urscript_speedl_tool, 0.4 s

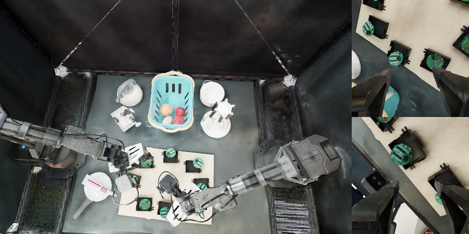R 14 856 -46, -27 95 -12, 65 27 71, 50. L -111 797 113, 50 86 -7, -82 45 -36, 57. Camera 959, 1 94 34, 100 -1 0

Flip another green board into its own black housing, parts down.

speedl(in_tool([0.017, -0.048, 0.039, -0.21, -0.13, 0.01]), a=5) # right
rq_move(58) # right
speedl(in_tool([-0.044, -0.041, -0.034, 0.26, 0.03, 0.13]), a=5) # left
rq_move(23) # left
